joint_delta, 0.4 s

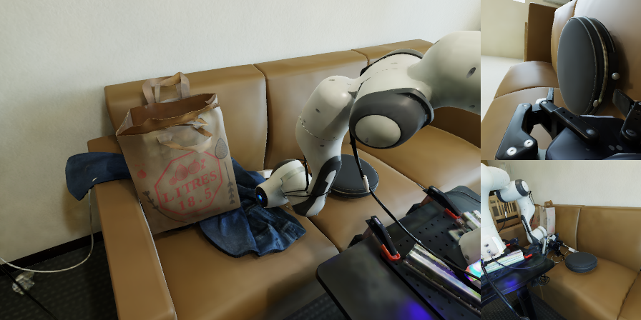R joints 32 88 -11 -82 -58 109 65, 488 -62 79, 9 -96 -25, -16 23 -96, 82. Camera 32 617 802, 64 -39 -67, -47 -88 6

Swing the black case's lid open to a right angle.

R489522510530503482494500
